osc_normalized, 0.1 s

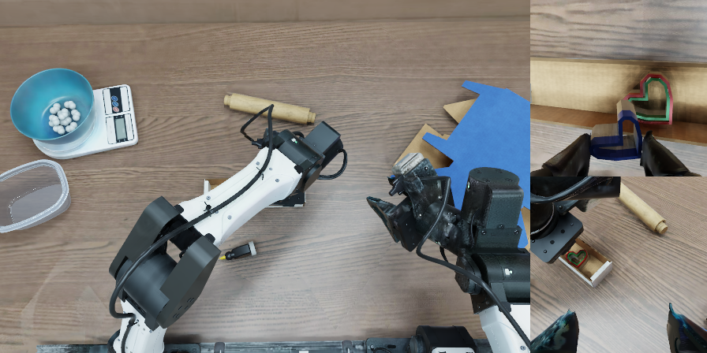R 252 -166 218, 61 53 -58, 65 -76 -2, 49. L 308 26 75, 19 24 -95, 3 -97 -24, 28. Camera 26 22 900, 36 0 -93, -2 -100 -1

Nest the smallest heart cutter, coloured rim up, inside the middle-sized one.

[0.000, 0.000, 0.000, 0.000, 0.000, 0.000, -0.07, 0.007, -0.003, -0.015, -0.001, -0.006, 0.007, 0.49]
